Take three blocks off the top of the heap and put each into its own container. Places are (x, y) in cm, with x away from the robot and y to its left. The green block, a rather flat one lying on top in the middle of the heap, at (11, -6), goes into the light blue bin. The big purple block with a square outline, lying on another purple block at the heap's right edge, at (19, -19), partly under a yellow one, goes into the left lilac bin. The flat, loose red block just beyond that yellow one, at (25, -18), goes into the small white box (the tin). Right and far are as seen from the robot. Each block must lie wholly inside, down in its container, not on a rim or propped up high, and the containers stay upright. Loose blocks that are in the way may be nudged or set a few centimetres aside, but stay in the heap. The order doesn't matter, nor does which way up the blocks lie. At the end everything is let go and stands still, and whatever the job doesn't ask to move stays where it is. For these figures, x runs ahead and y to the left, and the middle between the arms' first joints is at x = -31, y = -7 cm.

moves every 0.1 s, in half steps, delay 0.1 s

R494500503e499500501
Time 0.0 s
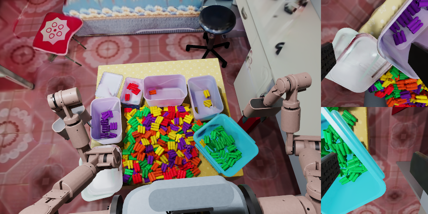C563 R609767365500600500600500507082e632733321 L403768349502600502568497573082e428734307

R479506510501498501500e494500503
R456508519504496504500e489498506
R432512526507494507500e483496509
R408514530509494508500e477492511
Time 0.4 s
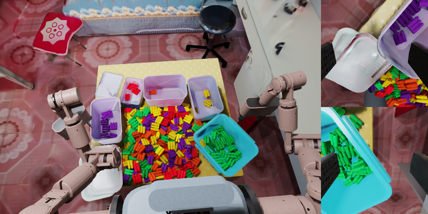C563 R601769368498600503600502509082e630732323 L403768349502600502568497573082e428734307

R384516529509494511500e470488516
R366516524507492513500e468486518
R352516516506492514500e465482521
R342518503503494517500e463480523
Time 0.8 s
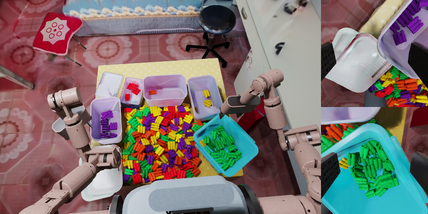C563 R574772374489599508599510512082e624729326 L403768349502600502568497573082e428734307

R337522491501496518500e463476523
R339524478500498517500e463474523
R344528464499500516500e462470521
R356530455496504516500e463468523
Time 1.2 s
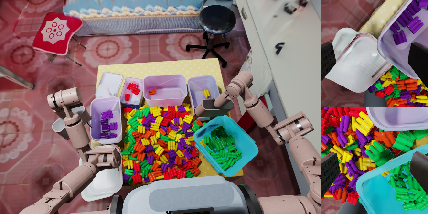C563 R541777370476597507597523511082e616723331 L403768349502600502568497573082e428734307

R373534452493506513500e465466521
R390538452493508510500e465464521
R407540455493512507500e466462520
R426540461493514507500e470462518
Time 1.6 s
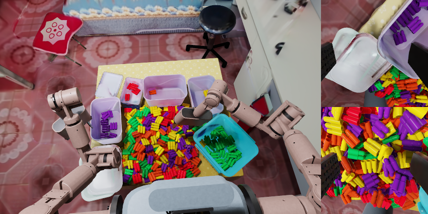C563 R518784360469595504595531501082e610716335 L403768349502600502568497573082e428734307

R442540470494514506500e475464517
R458538480496514504500e475466514
R469534489497514503500e476470513
R479530496499514501500e479472510
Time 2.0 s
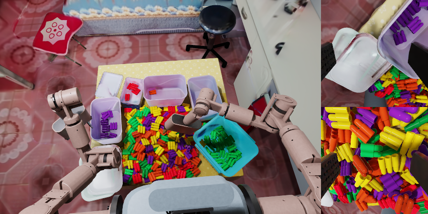C563 R509792357467594505594533488082e605709339 L403768349502600502568497573082e428734307

R484524499499512501500e483478509
R489516500500508500500e487484504
R494510500e493492501
R496504499e499498501
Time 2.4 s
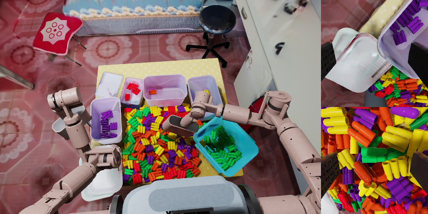C563 R507796357468594507593533482082e602705340 L403768349502600502568497573082e428734307

R497502497
R497502494
R497502494
R497502497
hold
R496508499499502501470
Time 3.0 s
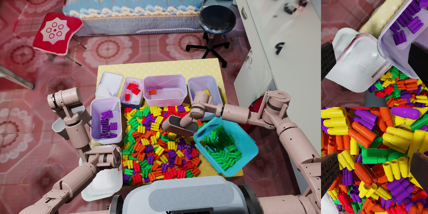C563 R507796357468594507593533482082e602705340 L403768349502600502568497573082e428734307

R494516497499502501470
R494516497500500500487
R493516499
R493518499
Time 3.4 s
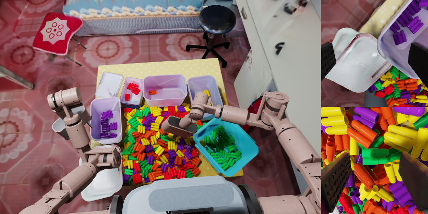C563 R505798357467594507592534481054e601706339 L403768349502600502568497573082e428734307

R494516497
R494516497
R494516500
R493514499500500503500
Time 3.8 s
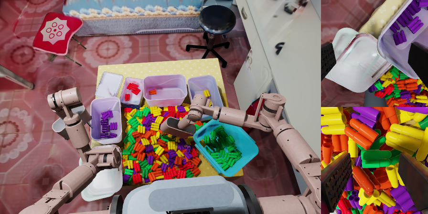C563 R504801357467594507592534481053e599708339 L403768349502600502568497573082e428734307

R494512500
R497512500
R497512500
R497510500
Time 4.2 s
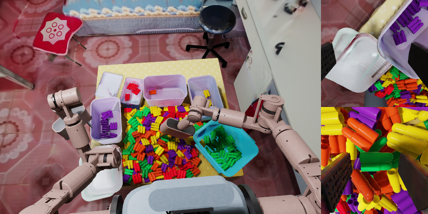C563 R504804357466594507592535481053e599710338 L403768349502600502568497573082e428734307

R496510499
R497508500
R497508500
R497508500
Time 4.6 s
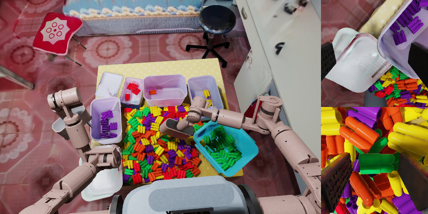C563 R503805357466594507592535481053e598711337 L403768349502600502568497573082e428734307

R497506500
R497504500
R497504500
R497506500
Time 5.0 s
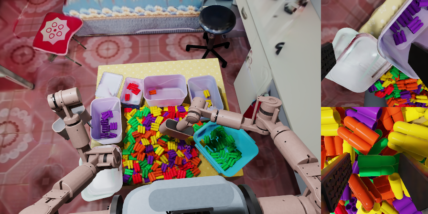C563 R502806357466594507592535481053e597711337 L403768349502600502568497573082e428734307

R500506500
R499504499
R497504500
R497506500
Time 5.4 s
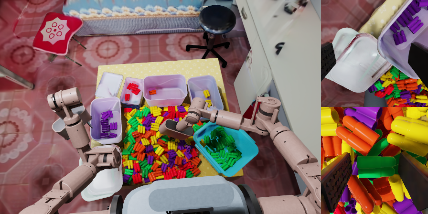C563 R502807357466594507592535481053e597712337 L403768349502600502568497573082e428734307

R499506501
R499504501
R497504500
R499504499
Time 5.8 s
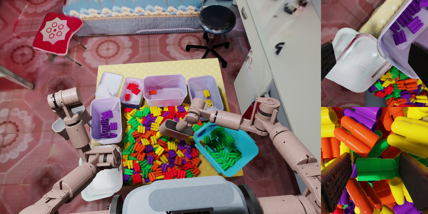C563 R502808358466594507592535481053e596712336 L403768349502600502568497573082e428734307

hold
hold
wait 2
R500500500500500500479
R500500500500500500479
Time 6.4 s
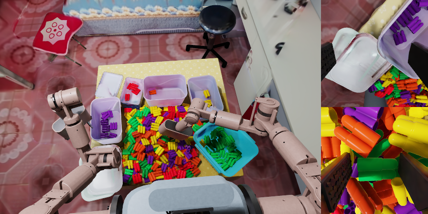C563 R502808357466594507592535481042e596712336 L403768349502600502568497573082e428734307

R500500500500500500490
R500500500500500500491
R500500500500500500491
R504486499
R510472499
